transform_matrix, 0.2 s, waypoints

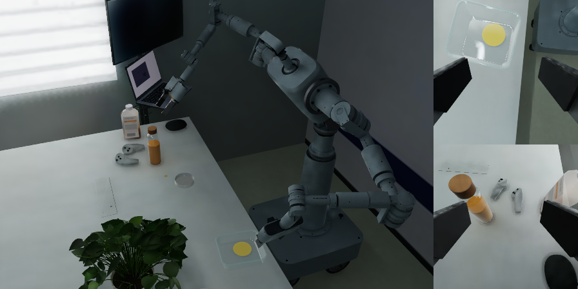R 708 -460 274, 67 6 -74, 10 -100 0, 88. L 538 516 176, 4 -46 -89, -99 -10 1, 88. Base. Head 0 39. Camera 1113 1478 1373, -29 -77 -56, -94 35 0
right matrix: 0.733 0.095 0.673 0.708 0.072 -0.995 0.062 -0.460 0.676 0.003 -0.737 0.274; gripper: 0.088
left matrix: 0.093 -0.995 0.041 0.538 -0.882 -0.102 -0.461 0.516 0.463 0.007 -0.886 0.176; gripper: 0.088
base: 0.000 0.000 0.000
head: 0.000 0.677

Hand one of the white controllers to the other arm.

right matrix: 0.732 0.097 0.674 0.708 0.073 -0.995 0.063 -0.460 0.677 0.003 -0.736 0.274
left matrix: 0.094 -0.995 0.041 0.538 -0.882 -0.102 -0.460 0.516 0.462 0.007 -0.887 0.176; gripper: 0.087
base: 0.010 -0.002 0.000
